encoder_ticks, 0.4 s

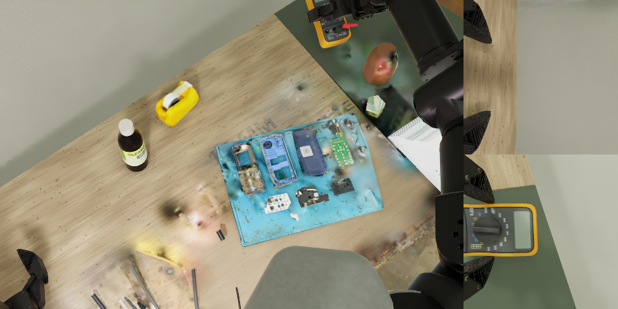R joints -63 -57 32 -40 -58 62 0, 547 -698 66, 47 -25 -85, -47 -88 0, 76. L joints 0 9 3 -119 8 43 -5, 588 245 88, 95 -11 -30, -11 -99 0, 92. Camera 132 57 975, 31 -30 -90, -70 -71 0
1334,1405,2410,1593,1392,2751,2043,76,2043,2149,2087,695,2145,2532,1990,92

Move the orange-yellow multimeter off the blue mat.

1336,1422,2423,1631,1409,2721,2064,92,2043,2149,2087,695,2145,2532,1990,92
